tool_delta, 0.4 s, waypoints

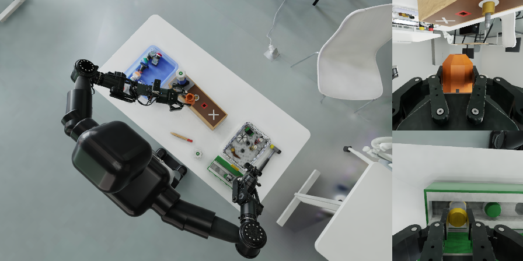R 204 1233 -50, -1 100 -1, -80 0 60, 25. L -30 1128 359, 97 24 -8, 8 0 100, 49. Camera 1316, 0 98 18, 100 0 0

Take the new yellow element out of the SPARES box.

R496512424499496496475 L500500500500500500456
